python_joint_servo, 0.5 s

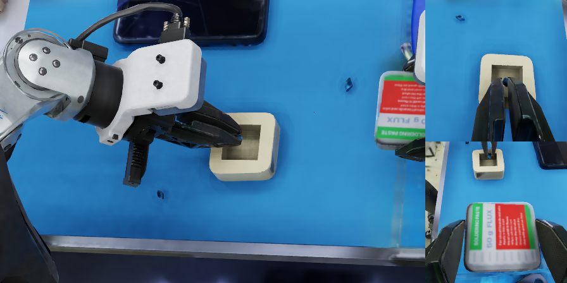R joints -36 -54 15 14 23 0 84, 266 -138 79, 2 82 -58, 100 -2 0, 60. L joints -49 46 -40 -12 -20 42 -55, 257 16 34, 2 -70 -71, -100 -4 2, 5. Camera 7 -202 708, 32 31 -90, 14 -95 -27
right.servo_j([-0.632, -0.942, 0.262, 0.242, 0.400, 0.002, 1.462])
right.gripper.move(0.060)
left.servo_j([-0.858, 0.795, -0.695, -0.204, -0.342, 0.736, -0.952])
left.gripper.move(0.005)

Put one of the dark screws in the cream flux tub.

right.gripper.move(0.020)
left.servo_j([-0.867, 0.792, -0.694, -0.199, -0.344, 0.735, -0.957])
left.gripper.move(0.015)
